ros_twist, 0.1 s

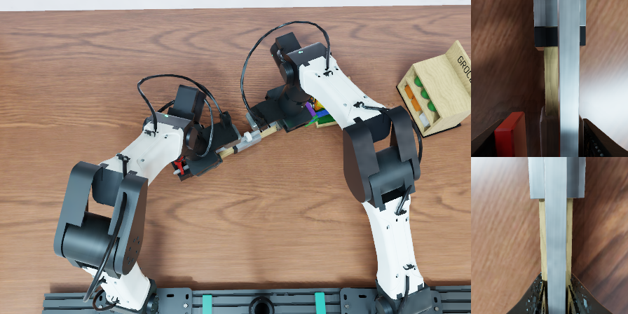R 411 -41 31, -10 22 -97, 88 48 2, 16. L 332 124 30, 13 -25 -96, -89 -46 0, 44. Camera 22 31 905, 33 3 -94, 0 -100 -4

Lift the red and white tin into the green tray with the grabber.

right_twist: {linear: {x: 0.006, y: 0.006, z: 0.004}, angular: {x: 0.03, y: -0.01, z: 0.00}}
right_gripper: {position: 0.000}
left_twist: {linear: {x: 0.031, y: 0.003, z: 0.006}, angular: {x: 0.00, y: 0.00, z: 0.00}}
left_gripper: {position: 0.069}
